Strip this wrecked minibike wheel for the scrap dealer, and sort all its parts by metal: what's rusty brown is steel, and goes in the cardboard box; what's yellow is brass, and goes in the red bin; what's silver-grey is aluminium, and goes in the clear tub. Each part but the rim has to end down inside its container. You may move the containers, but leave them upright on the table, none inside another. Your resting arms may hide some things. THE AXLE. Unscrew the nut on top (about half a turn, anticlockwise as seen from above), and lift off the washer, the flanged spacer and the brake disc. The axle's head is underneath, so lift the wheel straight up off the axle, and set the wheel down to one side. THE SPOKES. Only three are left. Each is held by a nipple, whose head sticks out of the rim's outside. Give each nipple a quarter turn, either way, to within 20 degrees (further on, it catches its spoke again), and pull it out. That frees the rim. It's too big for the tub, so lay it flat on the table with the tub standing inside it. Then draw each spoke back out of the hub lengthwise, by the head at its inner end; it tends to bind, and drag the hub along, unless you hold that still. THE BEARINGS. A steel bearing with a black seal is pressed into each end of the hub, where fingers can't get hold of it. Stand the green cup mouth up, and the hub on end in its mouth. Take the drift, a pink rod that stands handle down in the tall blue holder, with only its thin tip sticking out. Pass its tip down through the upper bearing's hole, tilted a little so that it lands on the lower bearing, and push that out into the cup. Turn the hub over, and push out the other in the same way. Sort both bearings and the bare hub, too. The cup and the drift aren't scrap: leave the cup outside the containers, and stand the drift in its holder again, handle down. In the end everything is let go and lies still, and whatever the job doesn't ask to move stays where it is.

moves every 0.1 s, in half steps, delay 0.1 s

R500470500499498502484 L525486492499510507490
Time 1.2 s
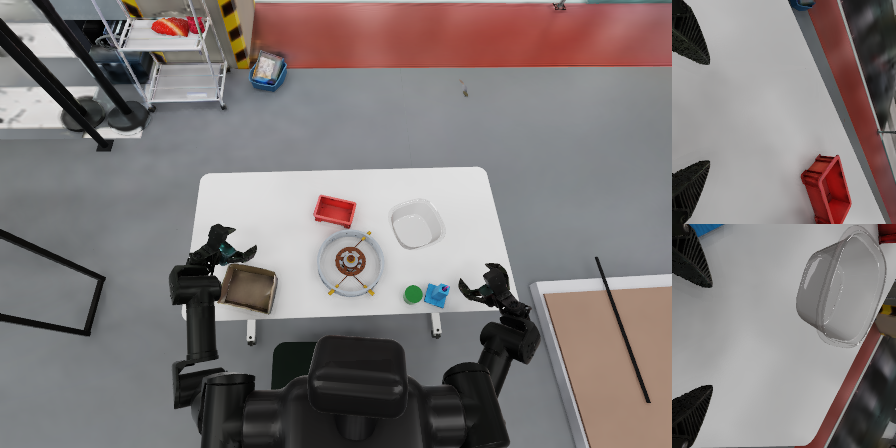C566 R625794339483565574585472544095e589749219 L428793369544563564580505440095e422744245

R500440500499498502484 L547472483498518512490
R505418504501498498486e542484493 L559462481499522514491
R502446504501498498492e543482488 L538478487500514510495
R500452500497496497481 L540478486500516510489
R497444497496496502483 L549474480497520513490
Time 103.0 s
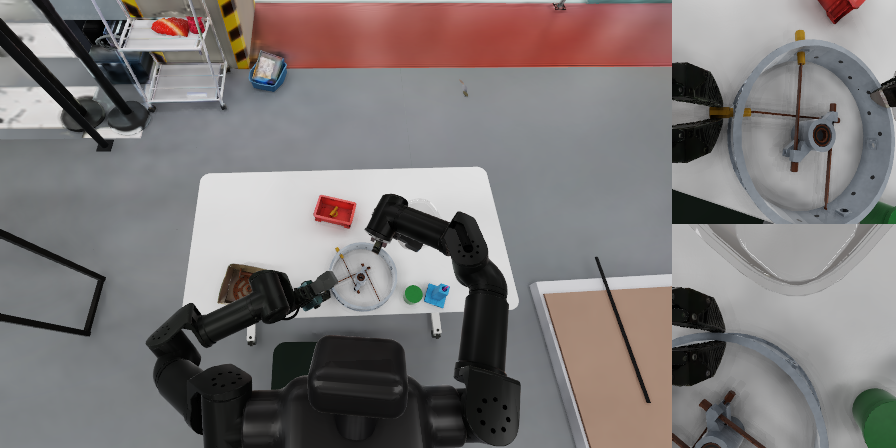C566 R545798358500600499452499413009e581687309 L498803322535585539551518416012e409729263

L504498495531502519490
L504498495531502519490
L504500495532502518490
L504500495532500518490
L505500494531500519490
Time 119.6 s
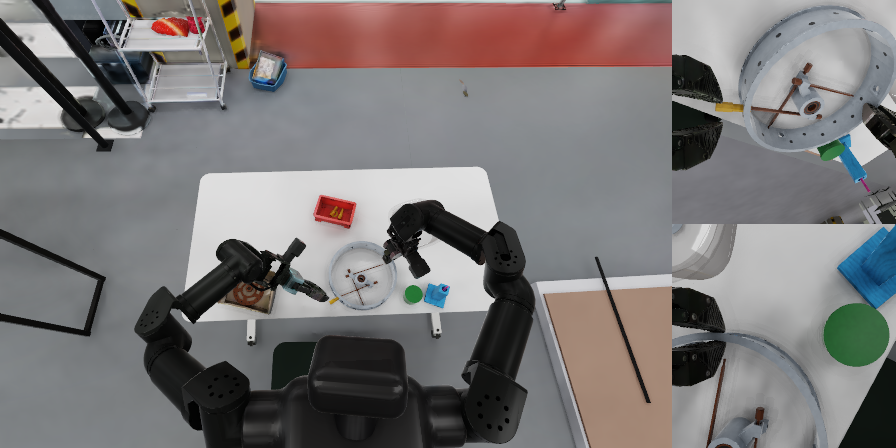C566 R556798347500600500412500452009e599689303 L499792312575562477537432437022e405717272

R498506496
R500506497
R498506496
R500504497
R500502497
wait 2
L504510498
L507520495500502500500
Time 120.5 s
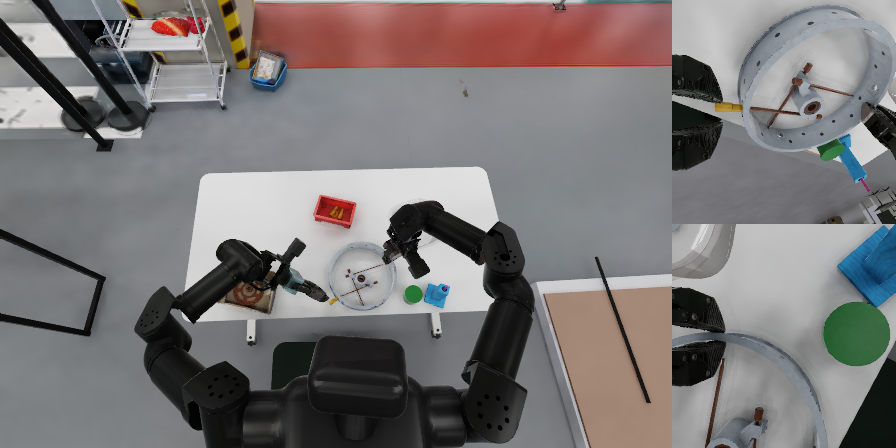C566 R556798347500600500412500452009e599689303 L499793312575562477538432437022e405717272

L509522492500504500500
L508516493
L511512496
L512510494
L514510496
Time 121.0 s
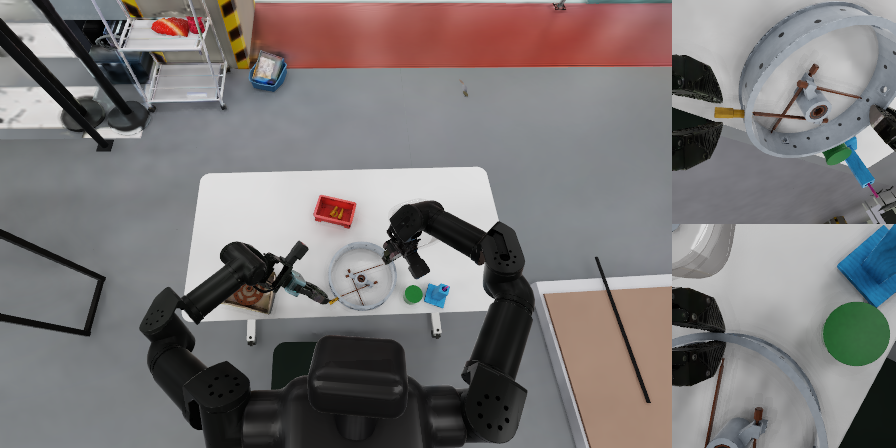C566 R556798347500600500412500452009e599689303 L500797311575562476537432437022e406719273

L512510497
L511506499
L506502499500502500478
L503502500500502500478
L503500503500500500485
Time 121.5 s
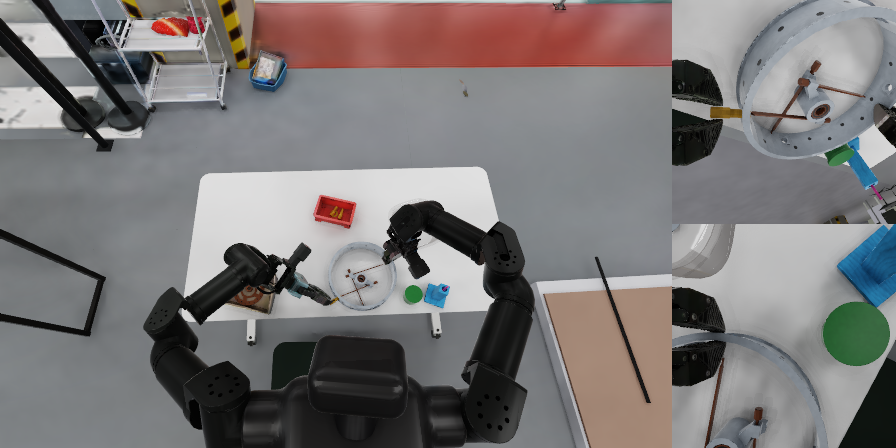C566 R556798347500600500412500452009e599689303 L502799310575562475536431437012e408720273

L503498503501500498489
L503498503501500498489
L502498501500500500489
hold
hold
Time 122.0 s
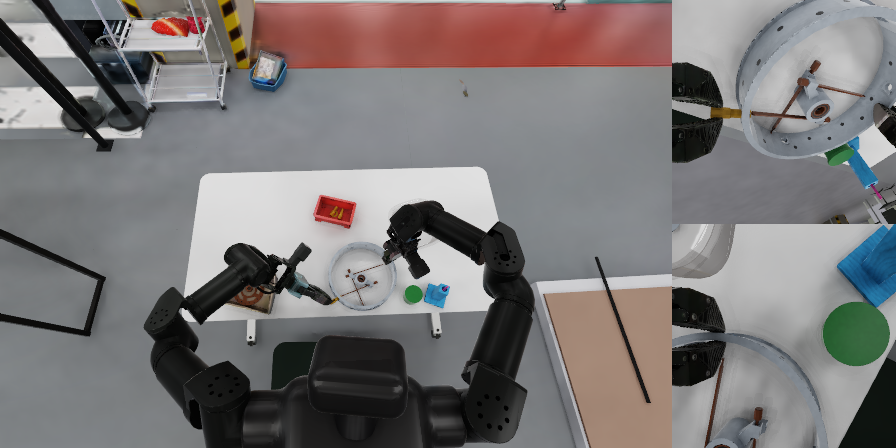C566 R556798347500600500412500452009e599689303 L502799310575562475536431437012e407720273

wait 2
L502500501515500507490
L502500501529500515490
L500500500533500519490
L498500499533500519490
L498500499533500519490
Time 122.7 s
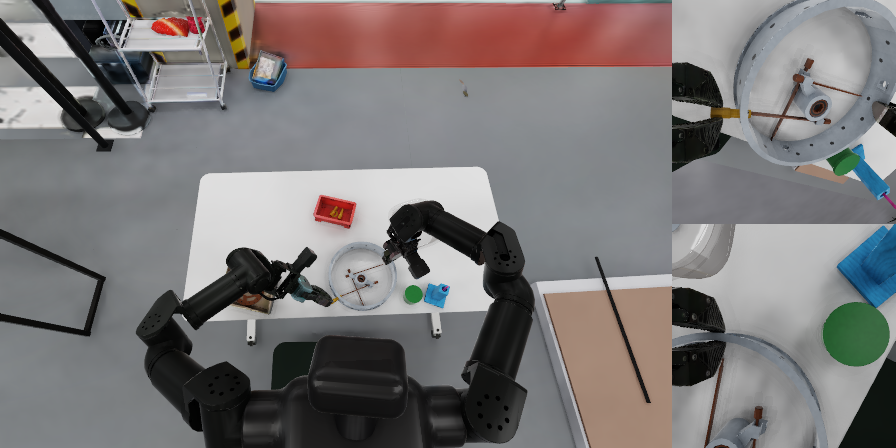C566 R556798347500600500412500452009e599689303 L503799310567573488542448426012e404719270

L498500499532500518490
L497500500532500518490
L497502500533500519490
L497502500533502519490
L498502499533502519490
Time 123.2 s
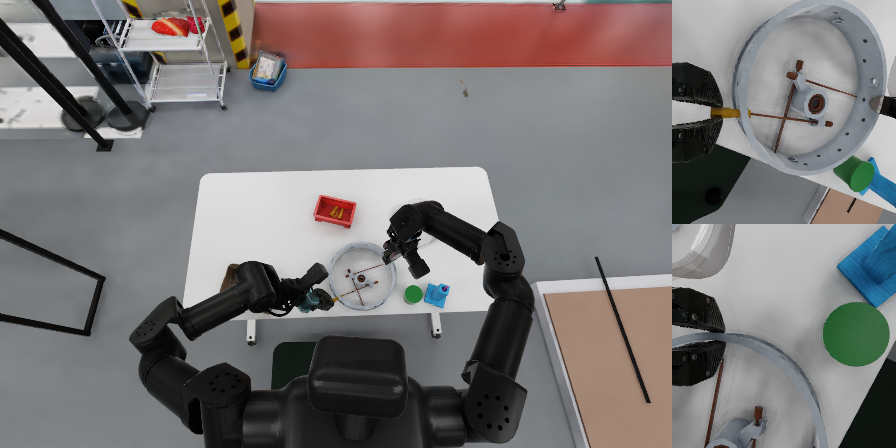C566 R556798347500600500412500452009e599689303 L503798310554583511549479415012e402720266

L498502499533500519490e508524481
L500502497533500519490e511528480
L500502497532500518490
L500504497532500518490
L500504497533500519490
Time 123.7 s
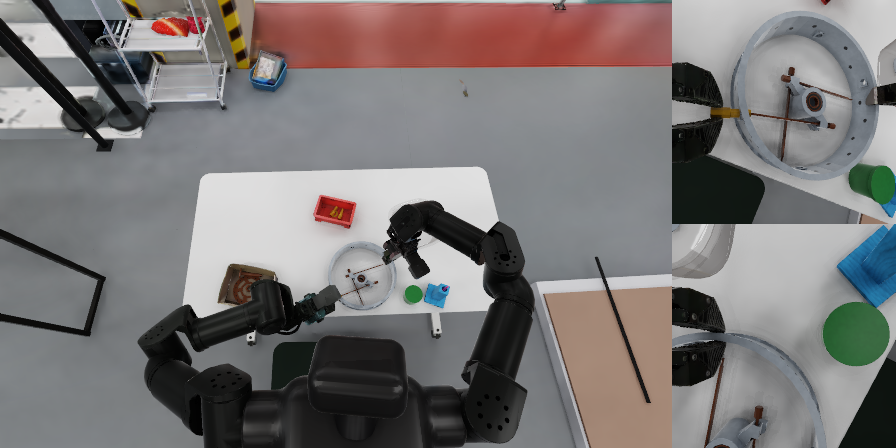C566 R556798347500600500412500452009e599689303 L503798311539584539549517414012e405726262

L500504497533500519490
L498504496532502518490
L498504496531502519490
L499504494532500521490
L503504493532500518490
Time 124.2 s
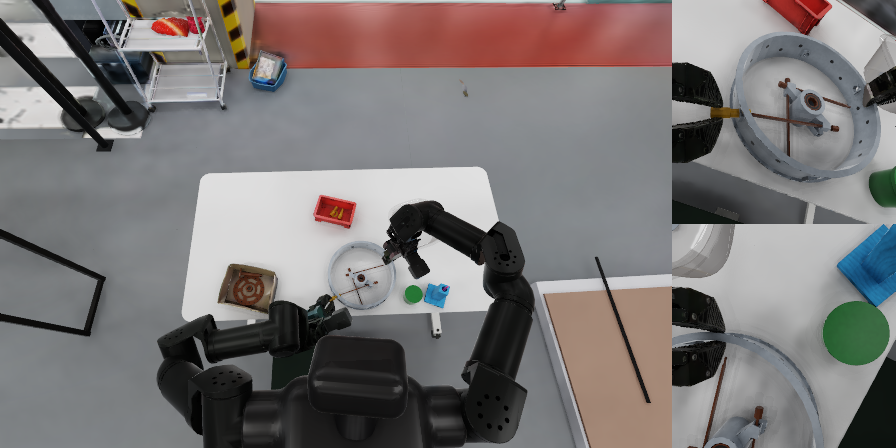C566 R556798347500600500412500452009e599689303 L502798311526575561544547423012e411732260

L503504493532500518490
L502504494531502519490
L488506486517502511490
L476506478
L468504479
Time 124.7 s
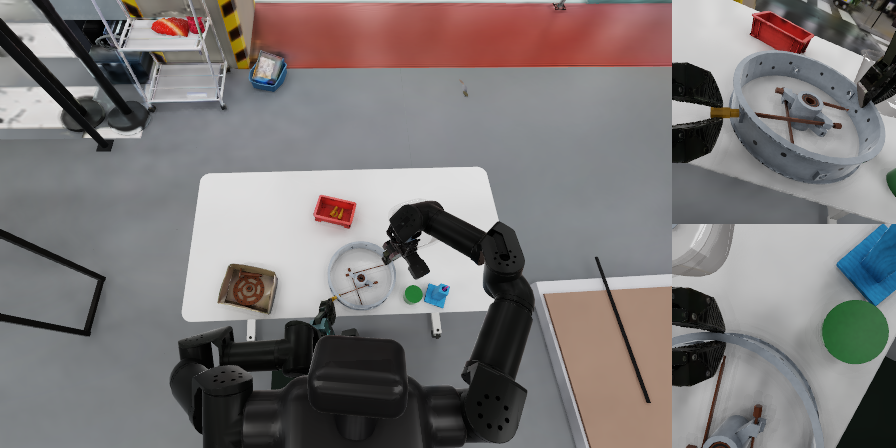C566 R554798346499600499413499451009e599689303 L501798310519561577537568437012e416738256

R509500508 L474506484
R515502510 L474510484
R520502511 L473512483e483486502
R521500512504500495492 L471512482e482484503
R511498506 L479506491
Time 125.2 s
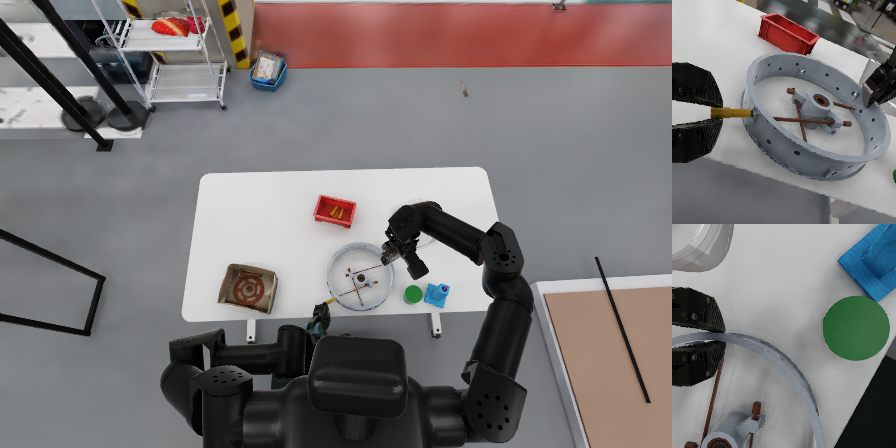C566 R556799347500600500413500451009e598689303 L496799307518562576536568436012e412735255

L485500493
L485500490
L488500493
L494500495
hold
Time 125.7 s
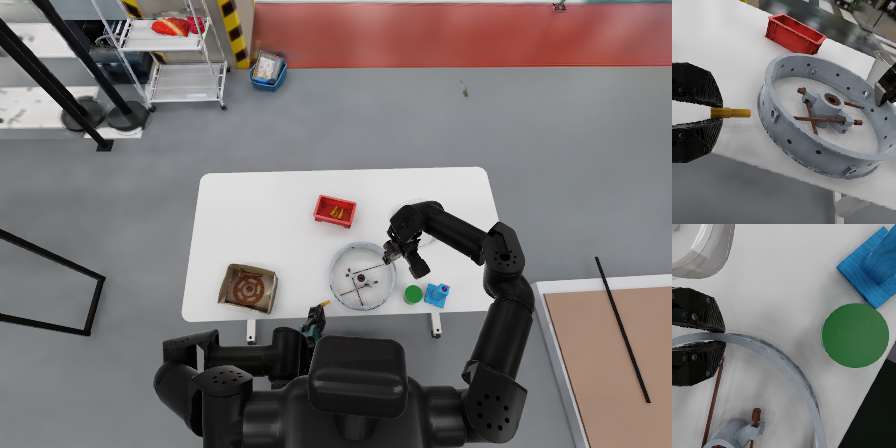C566 R556798347500600500413500451009e599689303 L493799306518562576536568436012e409733255

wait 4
R500500500500500500522 L495476516
R500500500500500500522 L491452534498498499490
R500500500500500500519 L488436550
R500502500500500500509 L491456537
L501476547496494492490
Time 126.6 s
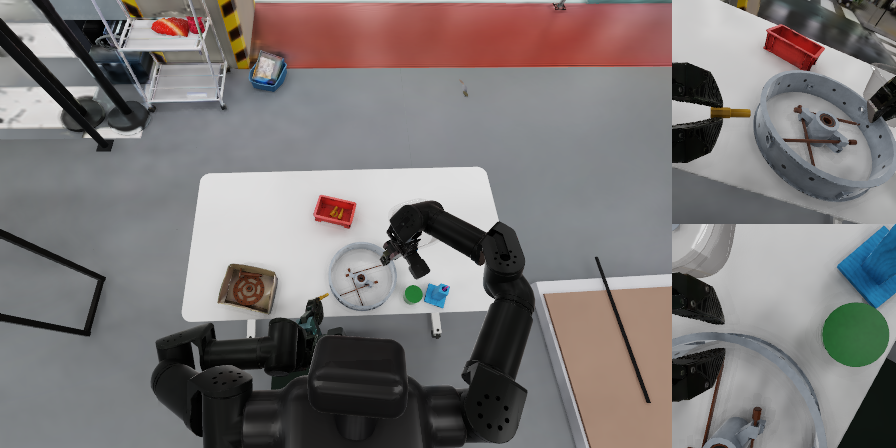C566 R556798347500600500413500451028e599689303 L491790311517563576537567436012e408731257

L507490562489488488490
L506484582492484488490
L505488558496490492490e509490530
L506494556495490491490e508488532
L509500566490488487490
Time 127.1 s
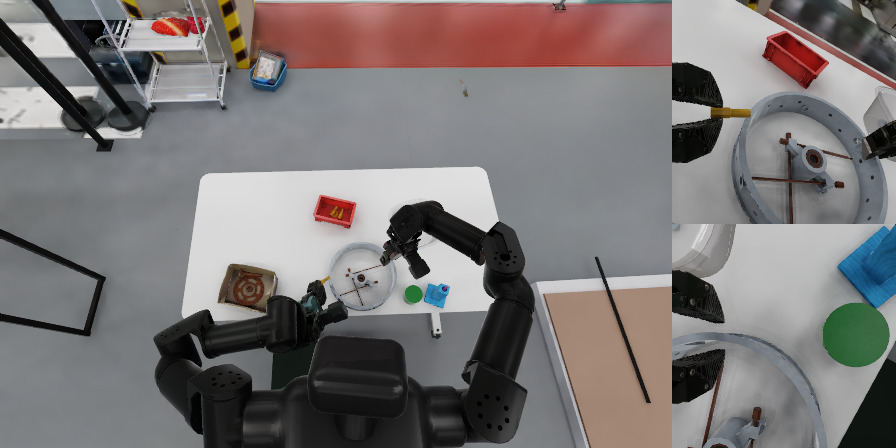C566 R556798347500600500413500451030e599689303 L493788324517567573548559435012e410729263

L512496581491486485490
L508496557495490491490
R501482498500502500500 L509496556492488491490
R501464496500504500500 L513500564487486487490
R501450498499506502500 L512496581491484485490
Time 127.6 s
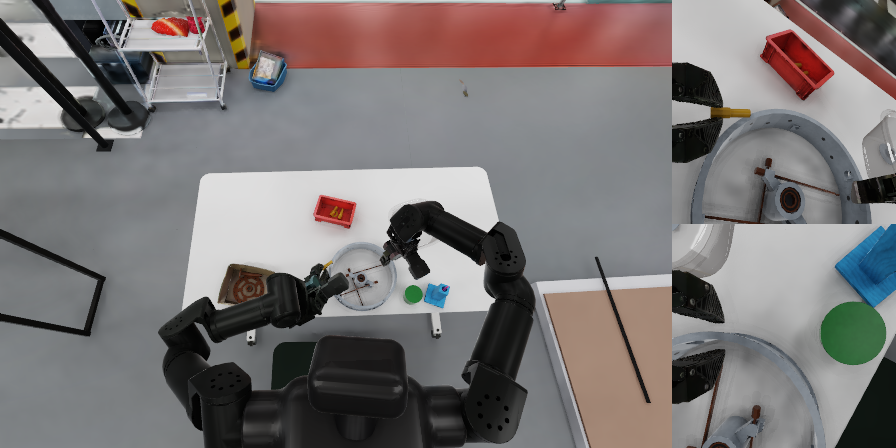C566 R556796346500600500412500452030e600688302 L496788341517572567561546436012e414729270

R503464500 L506496556495490491490
R507478495499512502506 L509498553493490489490
R510486485494520501506 L513500564488488486490
R514488483494522501505 L513496577488484486490
R510492490497516500500 L509496556493488489490
